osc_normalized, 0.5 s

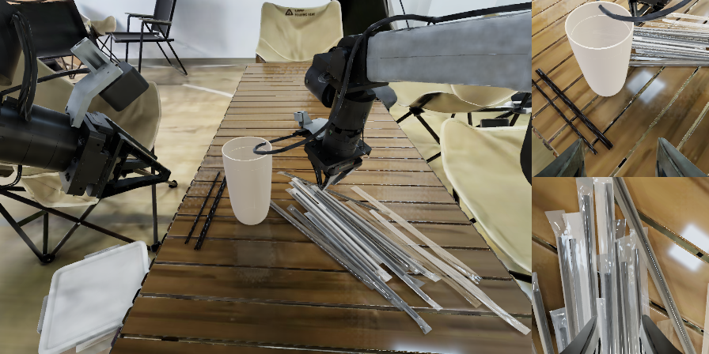R 455 -43 56, 16 11 -98, 59 -81 1, 26. L 278 196 198, 55 -57 -61, -71 -71 3, 44. Camera 10 16 387, 80 11 -59, 12 -99 -2

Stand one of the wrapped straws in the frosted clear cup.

[-0.061, -0.013, -0.141, 0.007, 0.125, -0.026, 0.77, 0.001, -0.003, 0.001, 0.001, 0.008, 0.001, 0.09]
